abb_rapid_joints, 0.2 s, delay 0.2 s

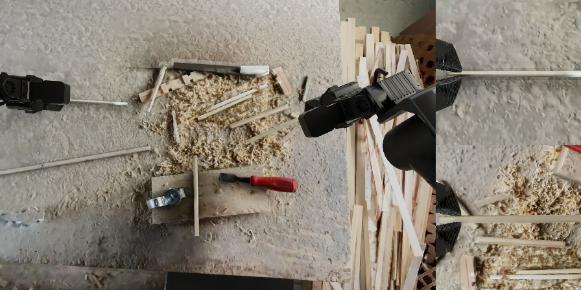R joints -53 -39 62 -88 24 12 71, 531 -148 84, 16 21 -96, 86 45 24, 9. L joints -58 49 -64 -35 -18 -15 -53, 551 533 21, 26 0 -97, -97 0 -26, 7. Camera 295 58 761, 21 3 -98, 7 -100 -2
T_ROB_R: MoveAbsJ [-52.9,-38.7,62.2,-88.1,23.8,12.4,71.3], vmax, fine, tool0;
T_ROB_R: g_MoveTo 9.2;
T_ROB_L: MoveAbsJ [-57.9,48.8,-64.1,-35.0,-17.6,-15.4,-53.0], vmax, fine, tool0;
T_ROB_L: g_MoveTo 6.7;

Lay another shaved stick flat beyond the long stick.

T_ROB_R: g_MoveTo 0.0;
T_ROB_L: MoveAbsJ [-57.7,49.0,-64.1,-36.1,-17.5,-14.4,-53.0], vmax, fine, tool0;
T_ROB_L: g_MoveTo 22.5;
